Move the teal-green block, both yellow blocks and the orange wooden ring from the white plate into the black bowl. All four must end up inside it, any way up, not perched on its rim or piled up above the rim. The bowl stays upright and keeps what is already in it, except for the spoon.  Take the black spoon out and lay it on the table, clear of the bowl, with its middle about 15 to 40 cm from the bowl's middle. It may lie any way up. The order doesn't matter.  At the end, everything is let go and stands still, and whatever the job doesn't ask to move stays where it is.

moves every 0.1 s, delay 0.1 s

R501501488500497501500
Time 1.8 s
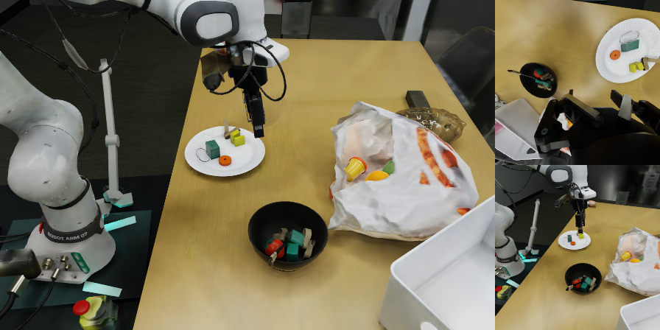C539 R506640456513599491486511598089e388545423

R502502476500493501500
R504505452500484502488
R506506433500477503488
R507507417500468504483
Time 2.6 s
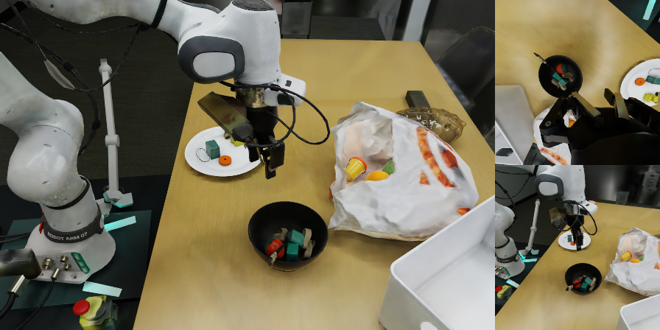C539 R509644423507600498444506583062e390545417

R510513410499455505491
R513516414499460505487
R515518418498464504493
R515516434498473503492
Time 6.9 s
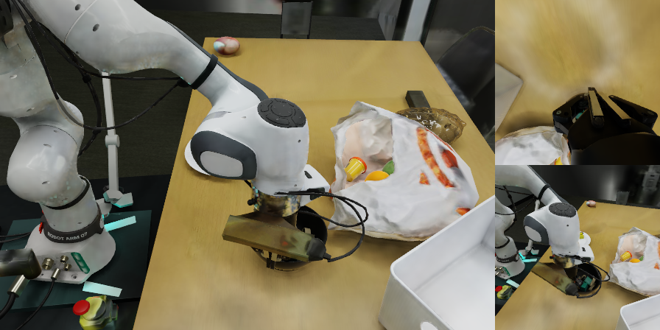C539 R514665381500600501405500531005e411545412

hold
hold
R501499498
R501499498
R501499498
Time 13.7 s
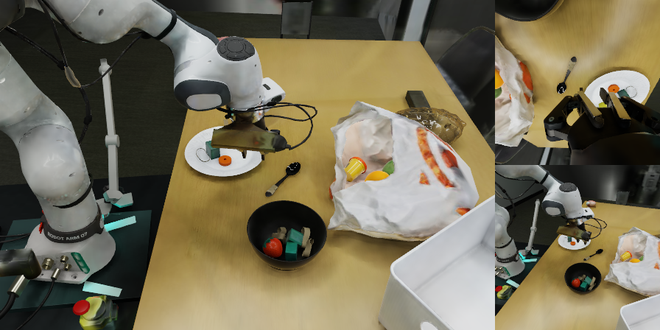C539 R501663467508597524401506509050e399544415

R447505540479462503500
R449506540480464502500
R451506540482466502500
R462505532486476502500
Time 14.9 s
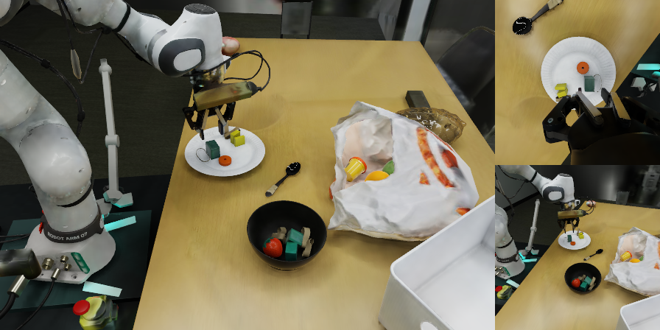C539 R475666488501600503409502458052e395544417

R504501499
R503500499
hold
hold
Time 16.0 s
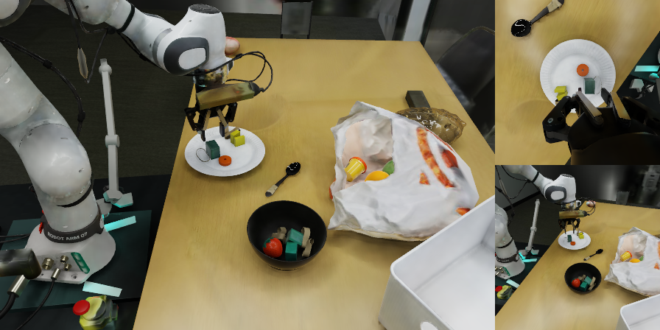C539 R476668487499600499409499457052e398544419

R499530502501493499500
R499525503502495499500
R500519503502496499500
R500516503502497498500
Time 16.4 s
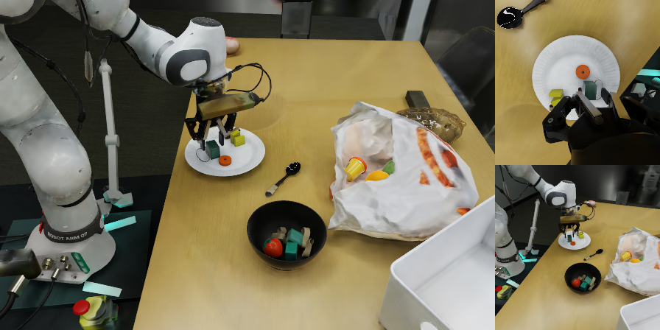C539 R476675486498600498411498454052e402544422

R500511503502497498500
R500507503503497498500
R500504503503497498488
R500502503503497498488
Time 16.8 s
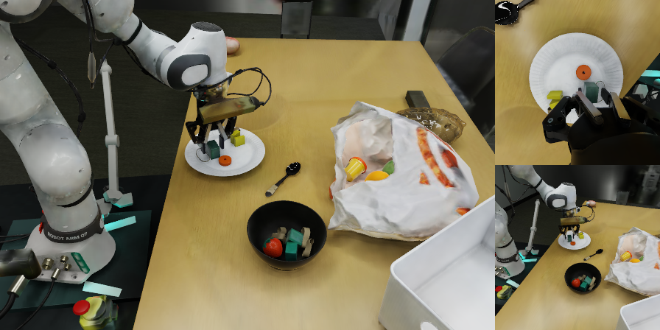C539 R476678486498600498411497454050e403544424

R499502502502497498460
R499501502502497498460
R499501502502497498462
R499501502503498498472
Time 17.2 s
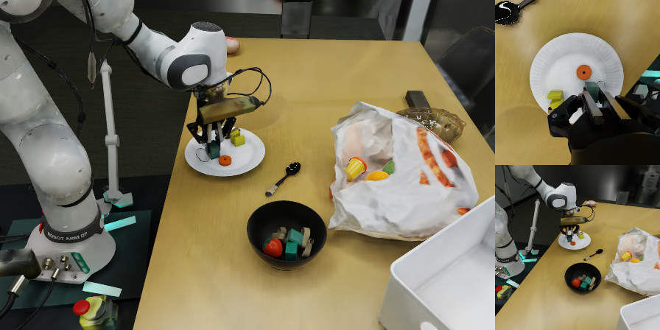C539 R476678486498600498412498453027e403544424

R499501502503498498473
R499501502503498498473
R498501502502498499490
R497502501
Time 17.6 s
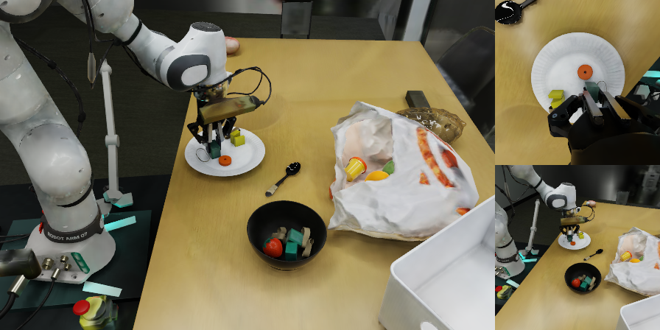C539 R476678487500600499412499452027e403544423

R497501501
R497502500
R497502500
R498502500
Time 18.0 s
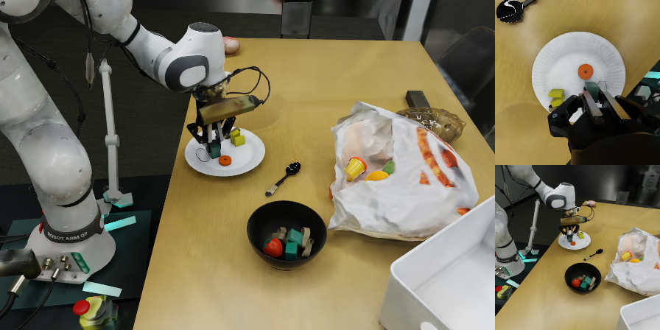C539 R476678487501600500413500451027e403544423

R498502500
R498502500
R498490500
R498479500
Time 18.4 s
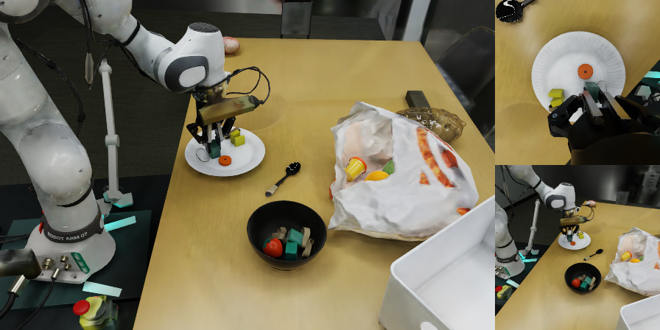C539 R476678487500600500413501452027e402544423

R499456498
R501434497
R512423481
R520421465
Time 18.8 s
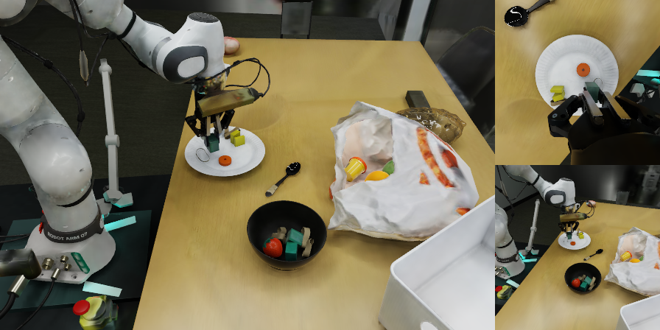C539 R476669487499600500413500452027e398544419

R530442443
R538462428
R543480418
R544490415497500500490
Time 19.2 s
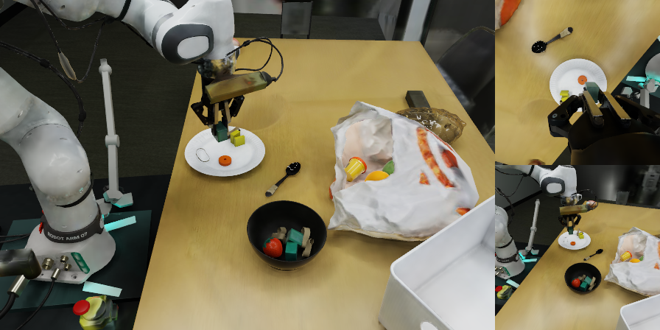C539 R484654473500600503412501452027e389546410

R544493415496500500490
R544493416496500500490
R546492417496500500490
R548492417496499500490
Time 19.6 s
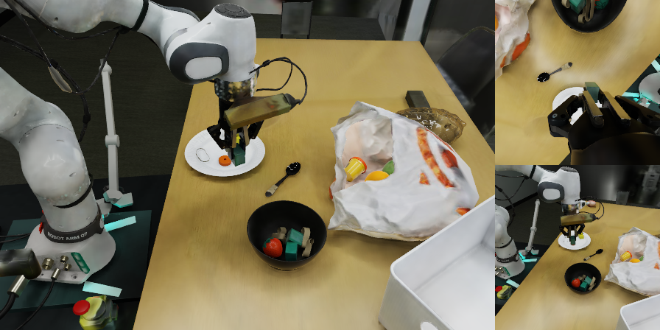C539 R497653446500600504412502452027e390546409

R550495416495499500490
R551499416495500501490
R546518426495500501490
R542537437495500501490
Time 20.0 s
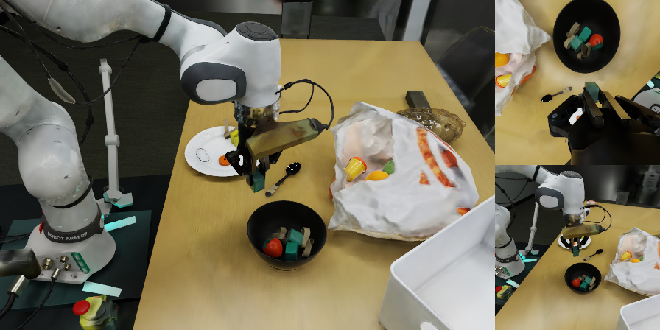C539 R507654427500600505412503452027e395545409

R532546458495500501490
R523547475495500501490
R517534487496500501490
R513524492
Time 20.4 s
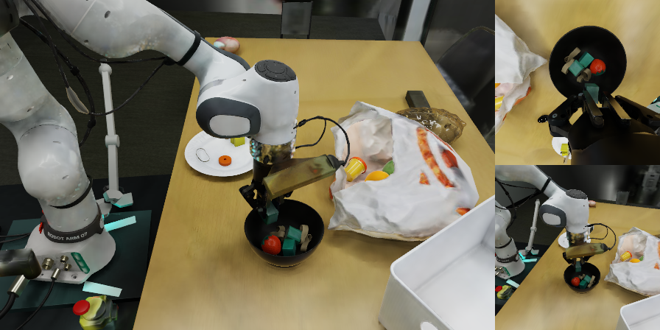C539 R513667415500600502412501452027e407545413

R511511494
R510502495
R509497495499500499514
R509496495499500499514
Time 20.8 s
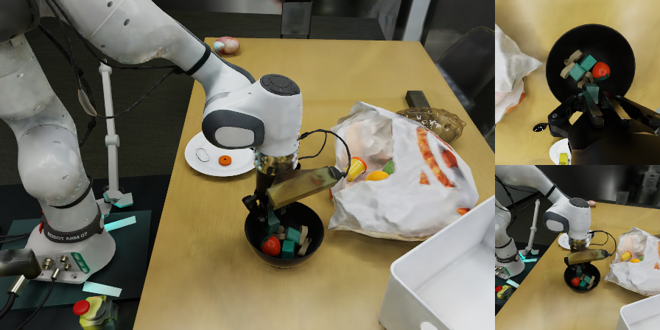C539 R514672414499600501413499451027e412545415

R509497495499500499514
R508497495499500499507
R506498496
R504499497
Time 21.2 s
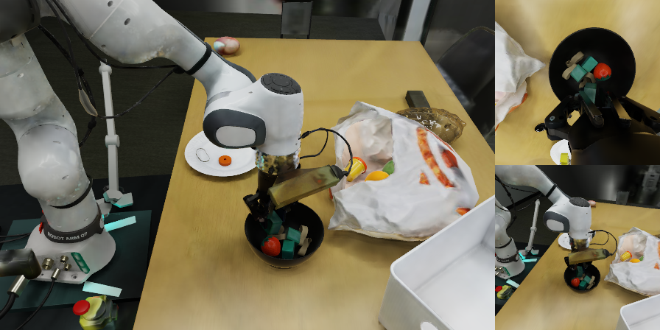C539 R516671414500600501413500451041e413545415

R502500498
hold
hold
hold
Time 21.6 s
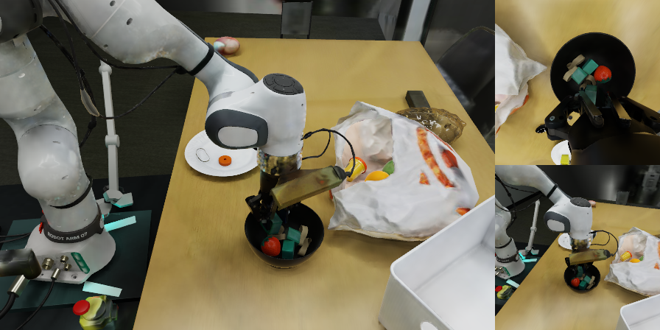C539 R517671413500600500413500451041e413545415

hold
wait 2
R499488500
R499477501
R495460514
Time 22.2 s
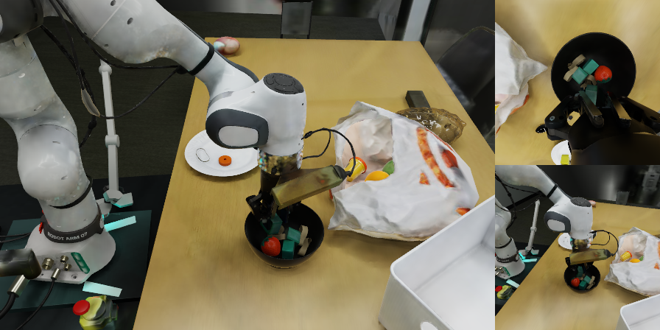C539 R517671413500600500413500451041e413545415

R489447527
R482453550
R476465566
R471482577
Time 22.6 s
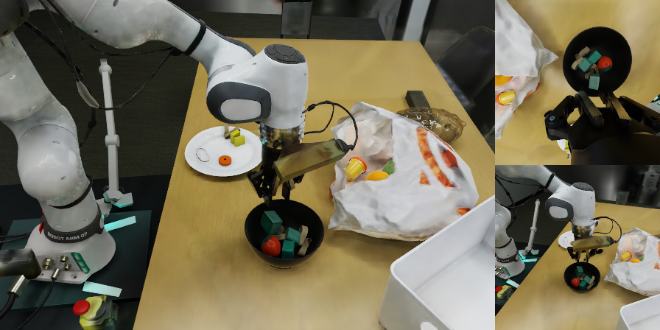C539 R517659423501600501413501450041e407545415

R469494581
R468500581498500501505
R469501580499501501505
R471501580500501501505
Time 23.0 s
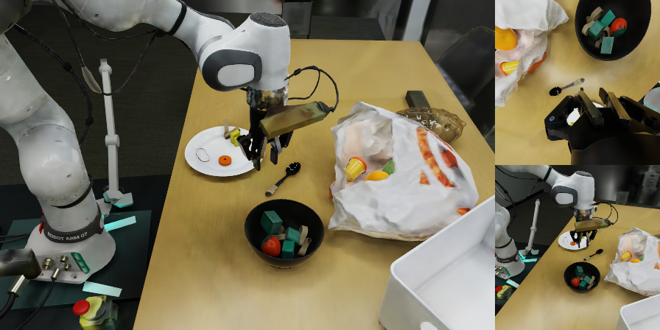C539 R510656449501600500414501449045e403544416

R472500581
R475504581
R478507582500502501500
R483517576
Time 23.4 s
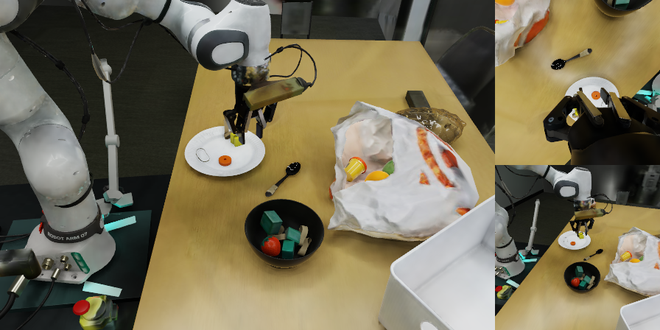C539 R501656473500600501415501448048e404544420

R487526570
R493530553
R497530538
R501520522
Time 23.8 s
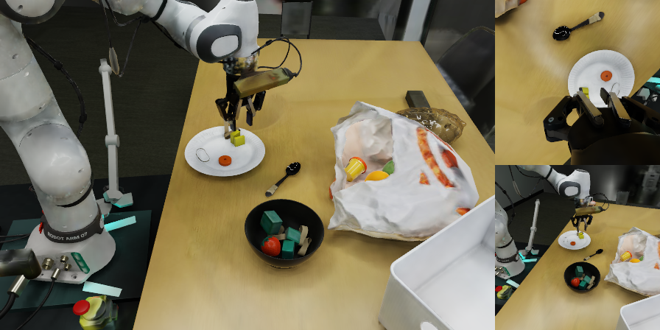C539 R495663493500600500415500447048e409545426

R502510511
R502502506
R501498504
R501497504
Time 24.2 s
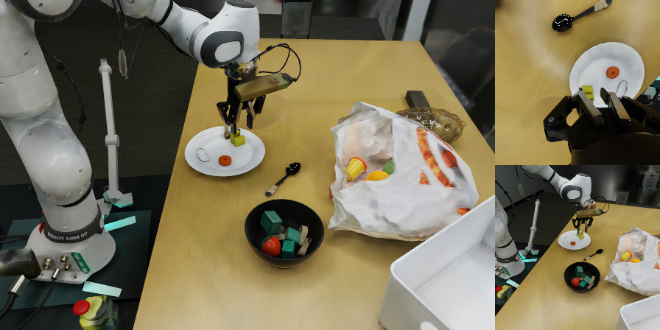C539 R496667496499600500415500447048e414546430

R500498503
R499499503
hold
hold
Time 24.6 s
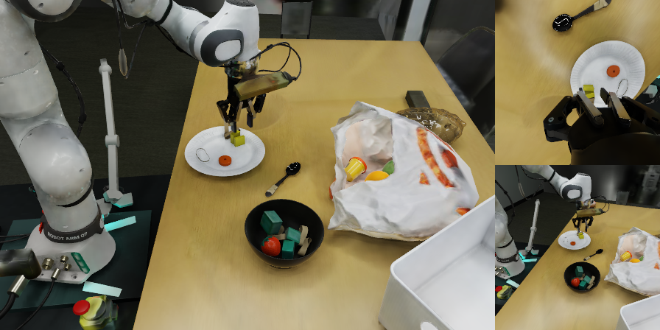C539 R496666497500600500414500449048e413546430

hold
hold
hold
hold
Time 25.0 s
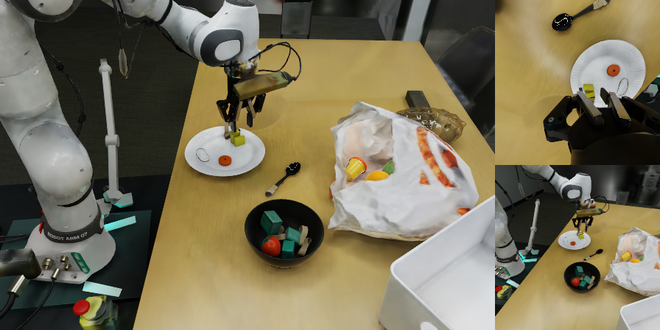C539 R496666497500600501414500450048e414546430

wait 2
R499509500
R498518501499501500500
R497530501499502500500
R497538501
R498536500
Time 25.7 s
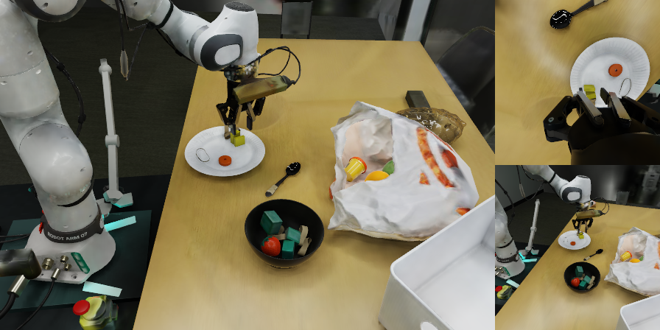C539 R495671498500600501413500450048e415546431

R499530500
R500522499
R500516499
R500510499
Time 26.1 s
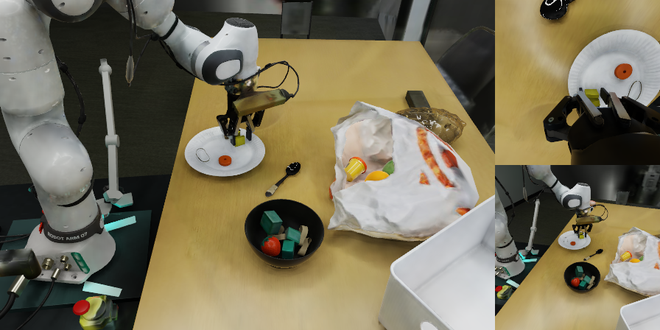C539 R495680498499600501413500451048e420548435

R499505498
R499502498
R499501498
R499500498499500499460
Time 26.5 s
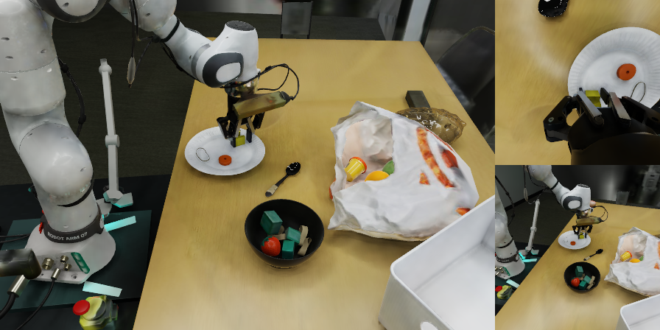C539 R495681498499600501413500451048e420548435

R499500498499500499460
R499500498499500499460
R499500498500500499466
R499500498500500499469
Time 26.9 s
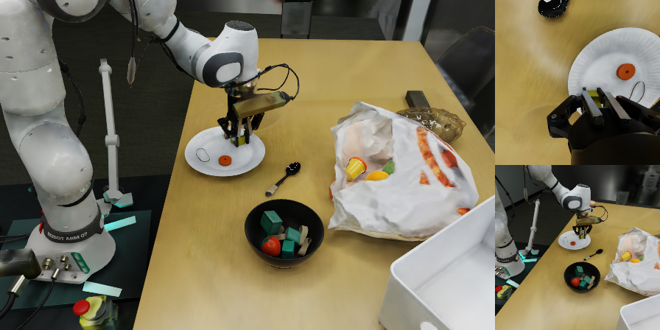C539 R495680498499600501412500452031e420548435

R498500498500500500469
R498500498499500500469
R498500498
R499500497
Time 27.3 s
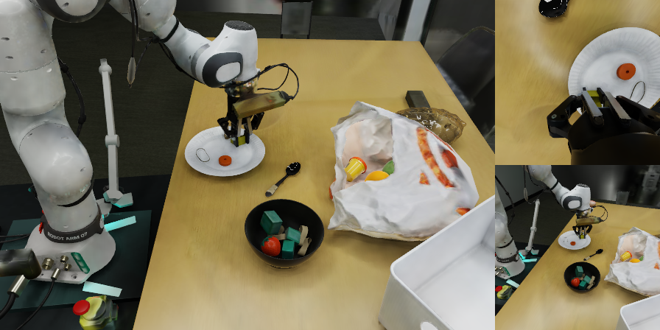C539 R495680498500600500413500452031e420548435

R499500497
R499500497
R499500498
hold
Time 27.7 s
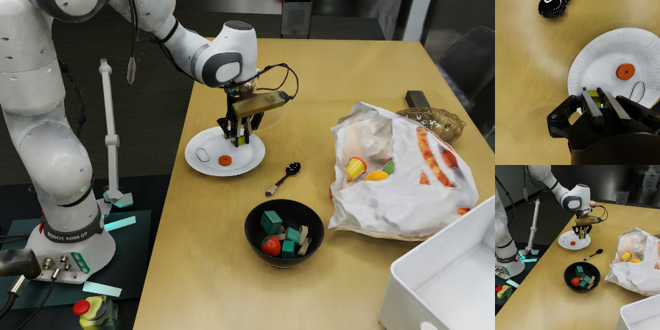C539 R495680498500600500412500452031e420548435

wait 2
R500489499
R500479499
R500456498
R501436498
R506427483501501500490
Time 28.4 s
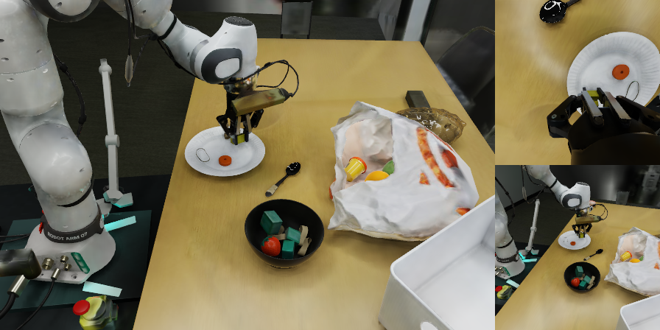C539 R495676497500600499412499452031e417547433

R510425467
R514446445501503500490
R518466430501503501490
R519484421501504501490
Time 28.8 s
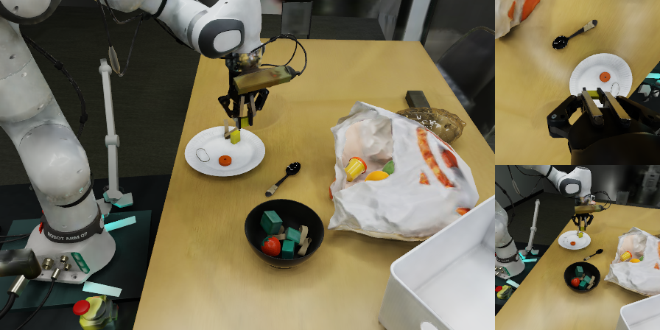C539 R500656484501600499410501456031e407544423

R518495419501504501490
R517498419501505501490
R517497421501505501490
R518496422501505501490
